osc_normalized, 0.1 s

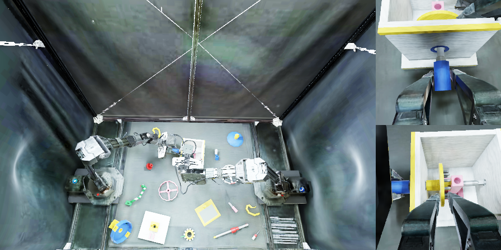R 161 8 102, 72 -9 -69, -11 -99 1, 10. L 199 82 67, -8 -71 -70, -100 9 2, 21. Camera -230 48 1236, 46 -3 -89, 0 -100 3

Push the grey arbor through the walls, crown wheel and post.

[-0.065, 0.005, 0.061, 0.000, 0.000, 0.000, 0.66, 0.000, 0.000, 0.000, 0.000, 0.000, 0.000, 0.69]
